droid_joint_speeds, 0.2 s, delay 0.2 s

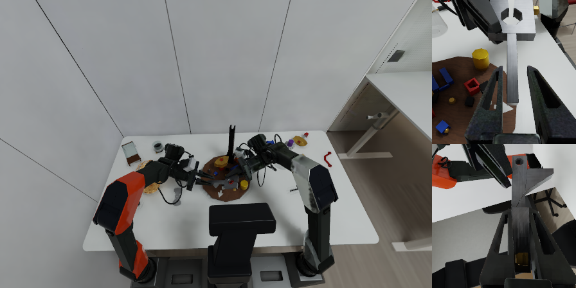R joints 26 116 -92 42 74 33, 270 -23 170, -33 91 -25, -8 -30 -95, 14. L joints -24 106 -70 15 -71 50, 262 45 167, -21 -95 -23, -98 21 3, 21. Camera -75 21 831, 62 0 -79, -3 -100 -2

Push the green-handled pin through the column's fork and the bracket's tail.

[0.00, 0.00, 0.00, 0.00, 0.00, 0.00, 1.00, 0.01, 0.01, -0.01, 0.01, 0.00, 0.01, 0.76]
